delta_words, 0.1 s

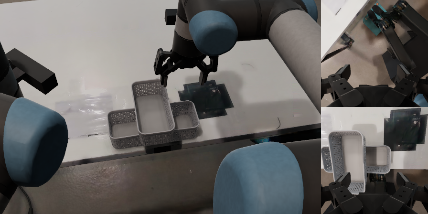R 55 662 647, -8 100 -3, 98 9 15, 85. L -235 542 363, 0 100 1, 79 0 -61, 85. Camera 849, 0 76 65, 100 0 0

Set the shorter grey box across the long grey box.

R right 3 up 5 away 1 tipaway 0 open 1 L right 0
